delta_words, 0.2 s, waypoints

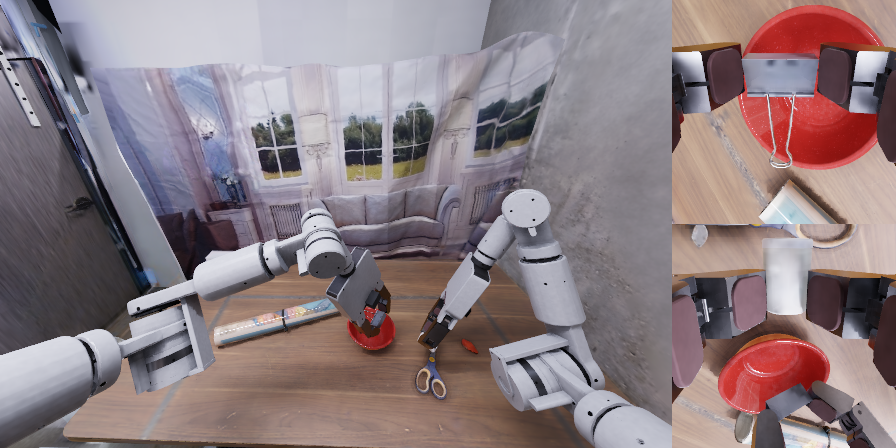R 265 615 444, -33 94 -4, -50 -21 -84, 23. L 140 610 506, 40 89 22, -56 43 -71, 46. Base. Camera 717, 0 46 89, 100 0 0

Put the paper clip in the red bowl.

R right 0 close 1 L right 3 down 1 away 12 tipaway 2 cw 3 close 1 B500500500
